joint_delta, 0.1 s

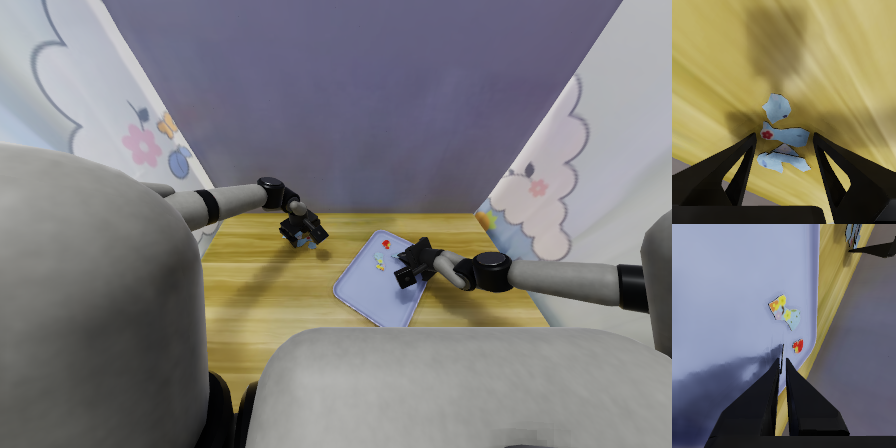R joints -33 70 -73 -119 -41 11 -7, 436 -133 31, 58 45 -68, 53 42 74, 7. L joints -51 40 -65 -80 -30 -11 -66, 521 178 12, 0 1 -100, -72 69 1, 70. Torso joints 579. Base. Camera 64 61 560, 69 1 -72, 0 -100 -1

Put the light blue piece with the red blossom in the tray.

R500500500500501499500512 L501499501502499495503490 B500500500
